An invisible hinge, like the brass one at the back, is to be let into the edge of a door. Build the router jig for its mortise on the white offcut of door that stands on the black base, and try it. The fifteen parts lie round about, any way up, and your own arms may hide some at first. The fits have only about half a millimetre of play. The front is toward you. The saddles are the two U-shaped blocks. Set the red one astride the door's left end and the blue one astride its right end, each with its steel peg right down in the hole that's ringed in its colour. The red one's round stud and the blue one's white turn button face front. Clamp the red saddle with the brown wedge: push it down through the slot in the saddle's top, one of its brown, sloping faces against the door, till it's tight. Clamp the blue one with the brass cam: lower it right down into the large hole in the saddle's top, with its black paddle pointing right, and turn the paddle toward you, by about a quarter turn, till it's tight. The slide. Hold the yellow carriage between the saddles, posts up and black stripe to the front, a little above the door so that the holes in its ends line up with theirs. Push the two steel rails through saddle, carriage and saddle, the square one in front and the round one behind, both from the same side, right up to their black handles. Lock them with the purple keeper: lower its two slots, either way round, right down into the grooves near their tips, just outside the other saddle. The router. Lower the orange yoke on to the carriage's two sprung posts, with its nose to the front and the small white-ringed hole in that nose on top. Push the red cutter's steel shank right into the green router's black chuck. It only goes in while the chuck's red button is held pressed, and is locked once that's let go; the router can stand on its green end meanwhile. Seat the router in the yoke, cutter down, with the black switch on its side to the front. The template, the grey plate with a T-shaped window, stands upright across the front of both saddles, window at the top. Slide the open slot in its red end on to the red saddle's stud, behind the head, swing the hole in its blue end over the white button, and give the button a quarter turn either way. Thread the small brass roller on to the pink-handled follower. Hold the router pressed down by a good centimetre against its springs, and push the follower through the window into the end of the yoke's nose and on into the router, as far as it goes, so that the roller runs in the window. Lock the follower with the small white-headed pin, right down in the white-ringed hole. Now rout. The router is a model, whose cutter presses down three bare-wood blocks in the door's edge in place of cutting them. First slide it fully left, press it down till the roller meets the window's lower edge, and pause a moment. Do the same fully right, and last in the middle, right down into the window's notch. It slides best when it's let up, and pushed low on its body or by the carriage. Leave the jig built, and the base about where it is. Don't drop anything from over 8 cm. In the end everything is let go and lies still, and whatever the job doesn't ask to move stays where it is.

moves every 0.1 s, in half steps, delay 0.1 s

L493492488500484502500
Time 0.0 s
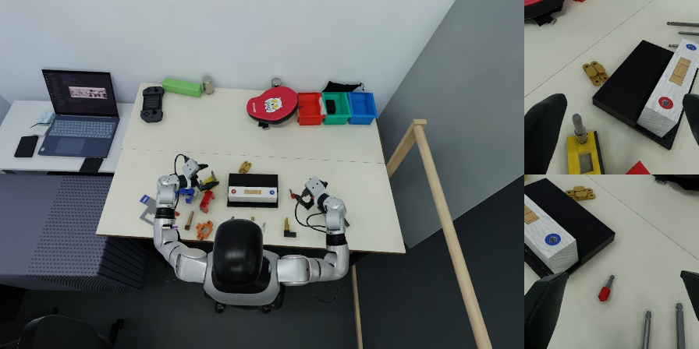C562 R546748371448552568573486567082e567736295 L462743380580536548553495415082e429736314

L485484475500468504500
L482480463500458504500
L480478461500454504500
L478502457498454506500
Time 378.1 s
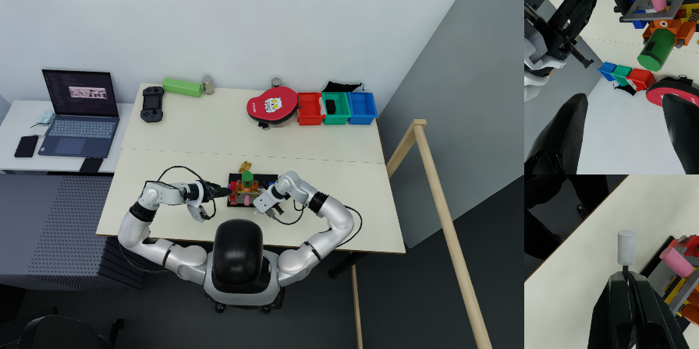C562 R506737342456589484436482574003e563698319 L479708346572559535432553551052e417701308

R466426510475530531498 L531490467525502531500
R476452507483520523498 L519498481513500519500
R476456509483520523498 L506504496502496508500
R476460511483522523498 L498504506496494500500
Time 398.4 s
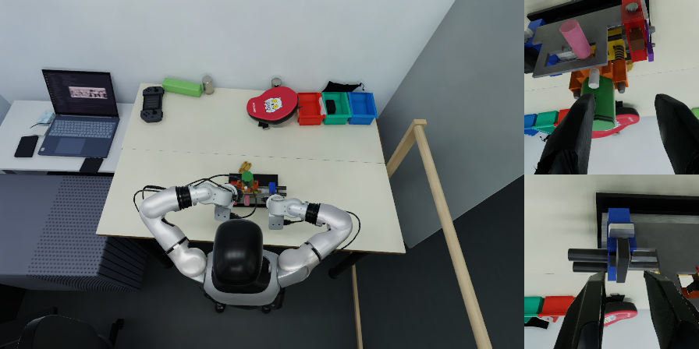C562 R517750356498586551400500496027e564704319 L483731355514587547404500528041e434687323

hold
hold
R500508504
R500516508
R500520508
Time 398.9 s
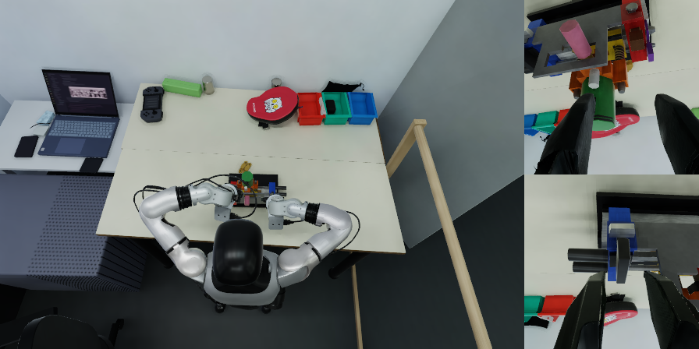C562 R517751357498586551400500496027e564705319 L483731355514587547404500528041e434687323

R500518508
R500516506
R500516506
R500516506
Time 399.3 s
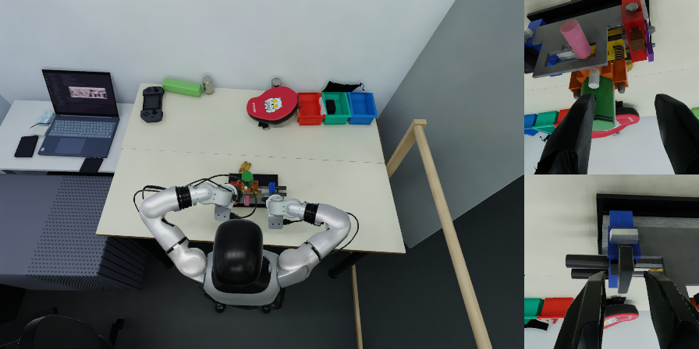C562 R517754358498586551400500496027e563706320 L483731355514587547404500528041e434687323

R500514506
R500508504
R500504500
hold
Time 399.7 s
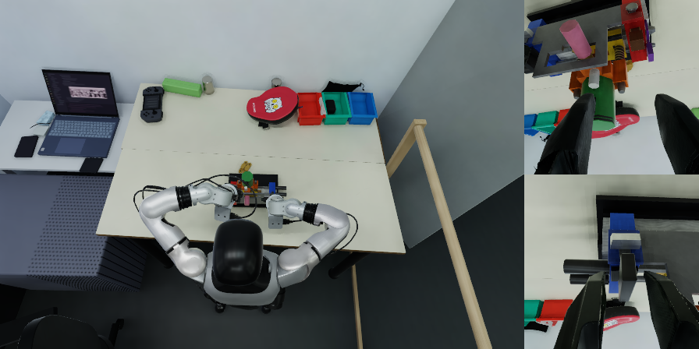C562 R517755359499586551400500497027e563707320 L483731355514587547404500528041e434687323

hold
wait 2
R500502500500500500473
R500500500500500500473
R500500500500500500487
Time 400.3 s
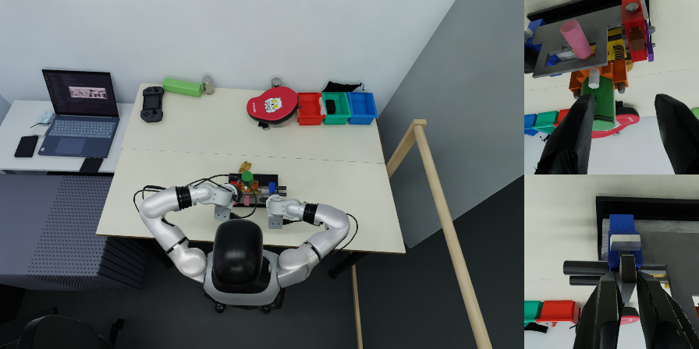C562 R517756359498586551400500496011e563707320 L483731355514587547404500528041e434687323

R500500500500500500492
R500500500500500500492
R500500500500500500492
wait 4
R506502500500498498492
R512502497498496496492
R512502497498496496492
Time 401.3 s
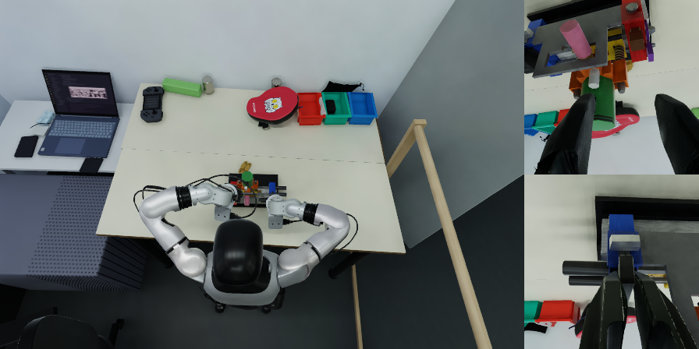C562 R517756359498586551400500496009e563707320 L483731355514587547404500528041e434687323

R508506494496510496492
R504508492494524496492
R506506494496524496492
R508506494496514496492
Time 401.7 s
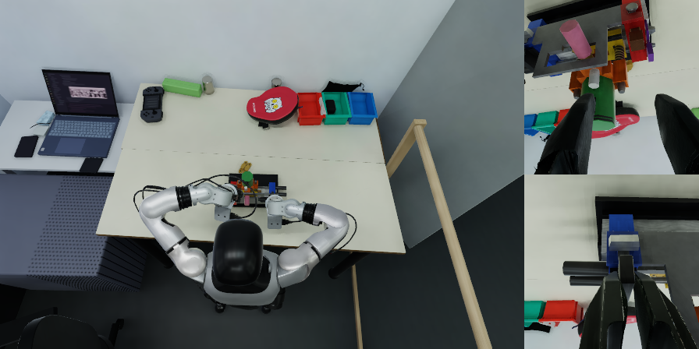C562 R517756359500586551400500498009e563708321 L483731355514587547404500528041e434687323

R510506494496506496492
R510506494496504496492
R510506494496502496492
R510506494496502496492
R510506496496502496492
R508506496496502496492
R504506492494512498492
R500508490494520498492
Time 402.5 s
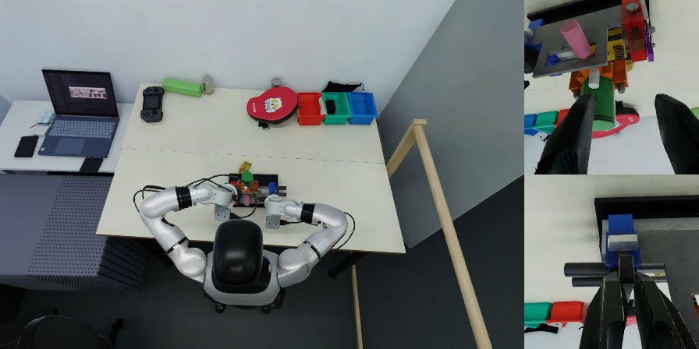C562 R517756359502586551400500504009e562709322 L483731354514587547404500528041e434687323

R500508490494526498492
R502510490492526498492
R502510490494518498492e486490511
R504508490494510498492e492488506
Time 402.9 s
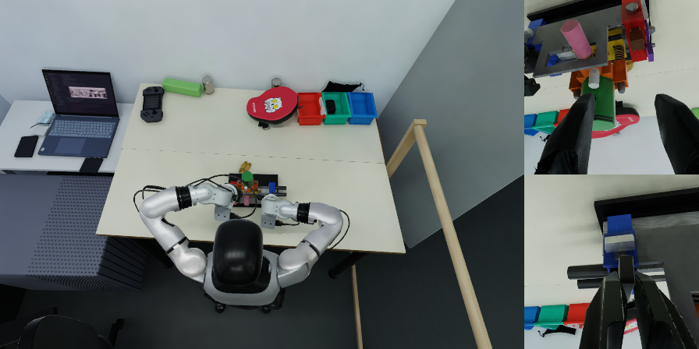C562 R516756359508586550401501515009e559710324 L483731354514587547404500528041e434687323

R504510490494504498492
R504510490494502500492
R504508490
R504508490
R504510490
R504510490
R502506494496500500514
R500502498500500500509
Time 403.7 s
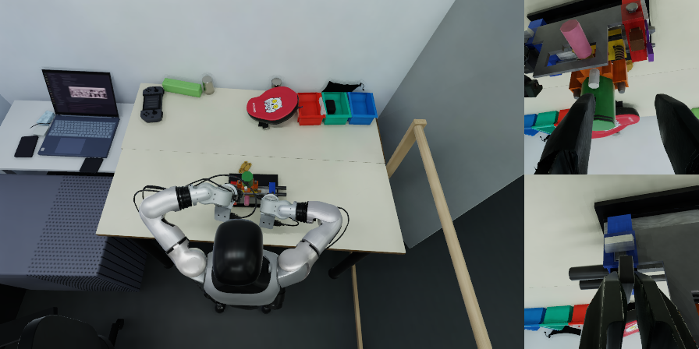C562 R516756359510587549402501519010e558708325 L483731354514587547404500528041e434687323

R500500500500498500505
R492494506e498488502
R492496504e498488502
R492494504
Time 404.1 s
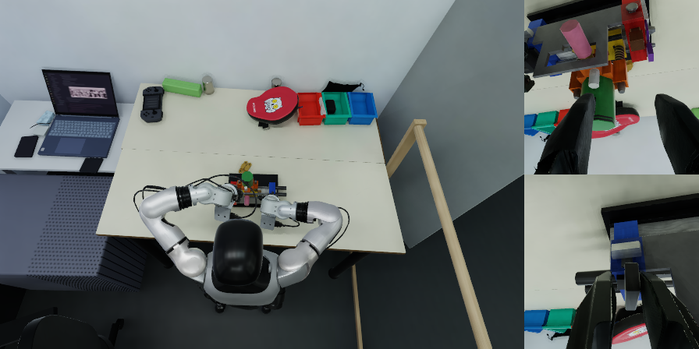C562 R517757358512588547402503520018e558708325 L483731354514587547404500528041e434687323

R492494504
R492494504
R492494504
R492494504
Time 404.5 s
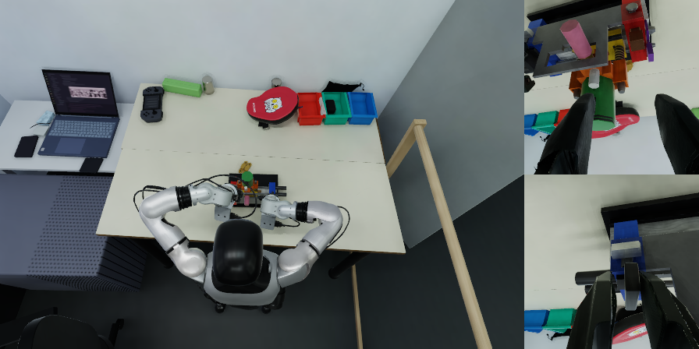C562 R517757358512587547402503520018e558707325 L483731354514587547404500528041e434687323

R494496502
R496498502
hold
hold
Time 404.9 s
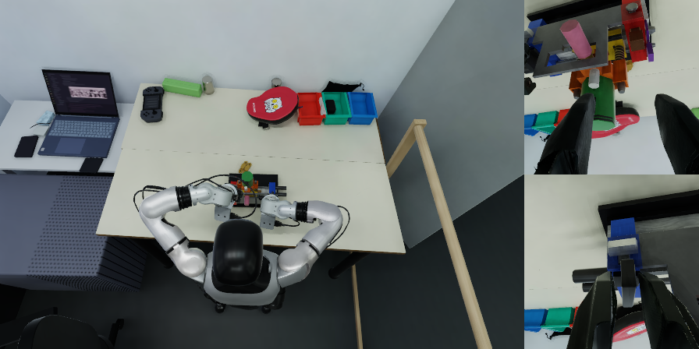C562 R517756358511587548402502519018e558707325 L483731354514587547404500528041e434687323

hold
R498484494
R498470490
R497466486
R499478488e500468498
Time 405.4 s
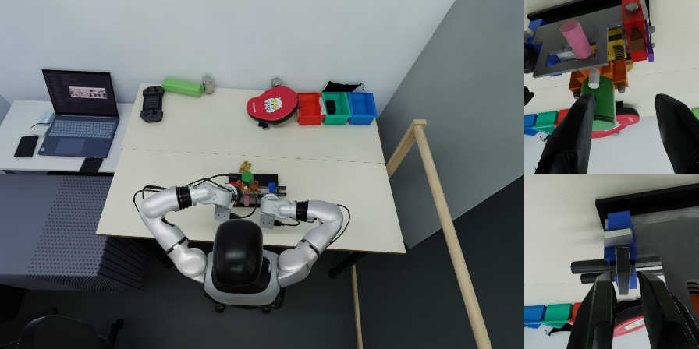C562 R516753358510587549402501519018e558706325 L483731354514587547404500528041e434687323

R502484490498502504500e504466492
R504490490496502508500
R503494488494502510500
R500490492494500510500
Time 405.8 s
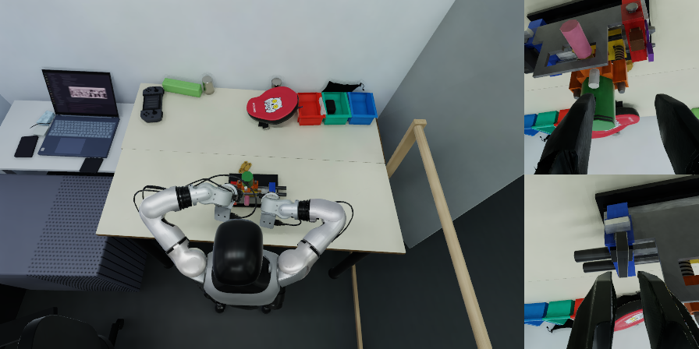C562 R516749357508587549402498520018e559700324 L483731354514587547404500528041e434687323

R496486494496500510500
R498486494496500510500e507478486
R498488494498500508500e505478488
R502498494
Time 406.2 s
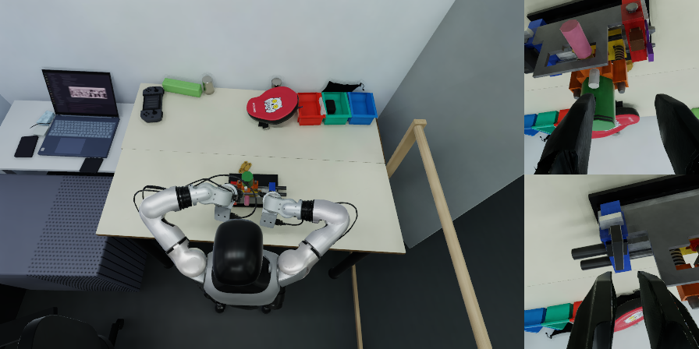C562 R515745357502587549402492520018e561698322 L483731354514587547404500528041e434687323

R502508494
R504506498
R504504498
R504504498
